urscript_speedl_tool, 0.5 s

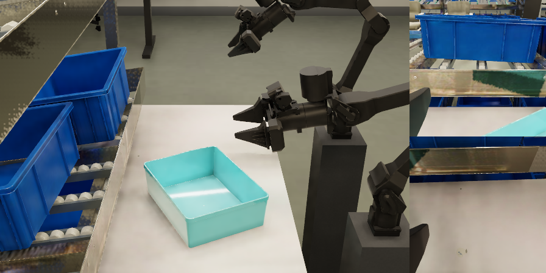R 82 495 1553, -77 64 4, 4 -1 100, 86. L 77 517 1063, -98 17 1, 1 0 100, 86. Camera 838, 0 46 89, 100 0 0

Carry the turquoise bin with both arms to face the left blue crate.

speedl(in_tool([0.000, 0.000, 0.000, 0.00, 0.00, 0.00]), a=5) # right
rq_move(0) # right
speedl(in_tool([-0.062, 0.008, 0.042, 0.07, -0.34, -0.21]), a=5) # left
rq_move(0) # left
